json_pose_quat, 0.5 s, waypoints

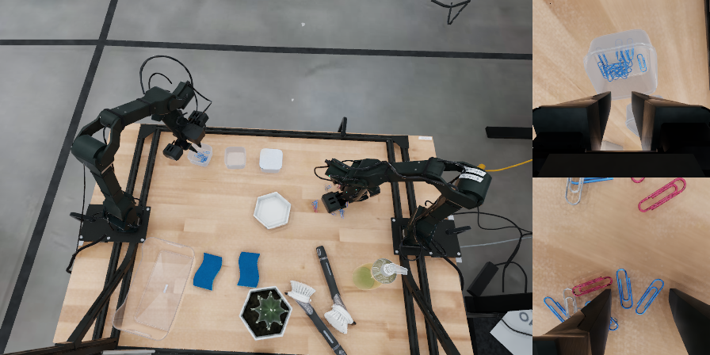R 112 -257 13, 0 0 -100, 42 -91 0, 38. L 262 264 73, -16 -35 -92, 90 -44 1, 19. Camera -253 18 1052, 39 0 -92, 5 -100 2
{"right": {"position": [0.112, -0.257, 0.013], "rotation": [0.000, 0.977, 0.213, 0.000], "gripper": 0.038}, "left": {"position": [0.262, 0.264, 0.073], "rotation": [0.109, 0.834, 0.516, -0.163], "gripper": 0.019}}

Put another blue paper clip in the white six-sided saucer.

{"right": {"position": [0.111, -0.256, 0.013], "gripper": 0.037}, "left": {"position": [0.167, 0.198, 0.099], "rotation": [0.207, 0.851, 0.384, -0.292], "gripper": 0.020}}
